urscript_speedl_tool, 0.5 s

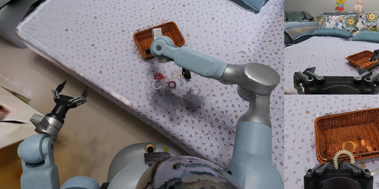R 52 820 548, -11 86 50, 98 1 20, 11. L -286 662 283, 25 26 93, 97 -3 -25, 104. Camera 926, 0 94 33, 100 0 0

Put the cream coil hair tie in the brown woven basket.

speedl(in_tool([0.101, 0.031, 0.092, 0.01, 0.06, -0.03]), a=5) # right
rq_move(255) # right
speedl(in_tool([0.000, 0.000, 0.000, 0.00, 0.00, 0.00]), a=5) # left
rq_move(0) # left
